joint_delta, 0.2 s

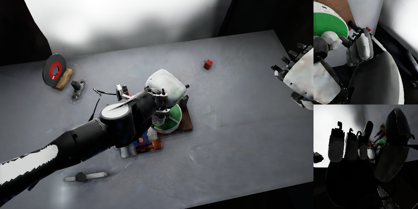R joints -55 -17 47 -12 40 -67, 421 -340 219, 19 19 -96, -82 -51 -26, 35, tips 43 104 69, 46 44 74, 27 74 4, 40 74 -9, 51 73 -27. L joints 20 -86 69 68 17 7, 451 -41 99, -34 -37 -86, 73 -68 0, 27, tips 35 -99 70, 35 -45 71, 12 -75 5, 24 -77 -10, 38 -77 -26. Camera 224 18 640, 42 -7 -90, -16 -99 0

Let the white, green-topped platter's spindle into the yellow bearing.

R500500500500500500505t500500500i500501500 L500500500500500501473t500500500i500500500
